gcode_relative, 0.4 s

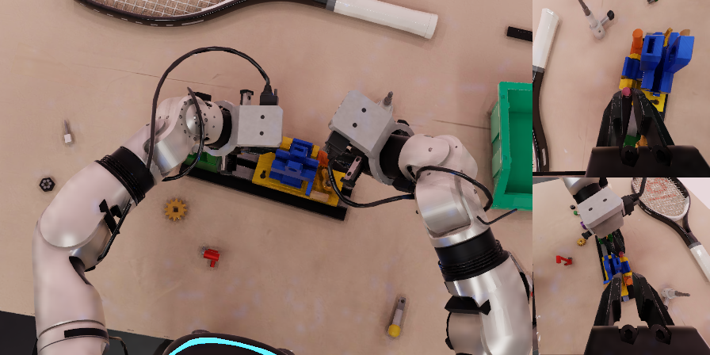R 363 -44 150, 24 67 -70, 95 -32 2, 15. L 380 37 68, 25 -63 -73, -97 -16 -19, 13. Camera 81 -19 936, 27 6 -96, 22 -98 0

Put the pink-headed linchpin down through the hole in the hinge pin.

T1 G91 G1 X0.0 Y0.0 Z0.0 A0.0 B0.0 C0.0 S13.5
T2 G91 G1 X0.6 Y-0.8 Z1.1 A-0.2 B-0.2 C-0.2 S26.0
